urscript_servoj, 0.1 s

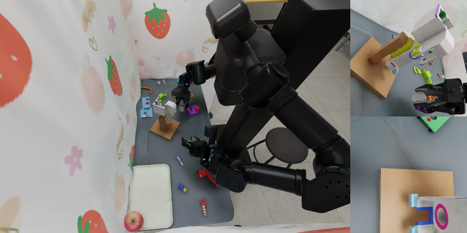R joints 22 -15 35 -132 58 70 71, 216 -69 94, 12 42 -90, 85 -52 -13, 40. L joints 69 58 21 -129 2 -17 -26, 224 215 208, 41 -76 -50, -89 -22 -40, 54. Camera 323 575 956, -5 -56 -83, -100 10 0
servoj([0.3770, -0.2566, 0.6136, -2.3038, 1.0164, 1.2239, 1.2314]) # right
rq_move(160) # right
servoj([1.2096, 1.0080, 0.3710, -2.2460, 0.0348, -0.2936, -0.4597]) # left
rq_move(127) # left

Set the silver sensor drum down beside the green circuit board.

servoj([0.4498, -0.2078, 0.5075, -2.3279, 0.9134, 1.1684, 1.1901]) # right
rq_move(255) # right
servoj([1.1154, 0.9908, 0.1850, -2.1784, 0.0036, -0.3779, -0.3663]) # left
rq_move(130) # left
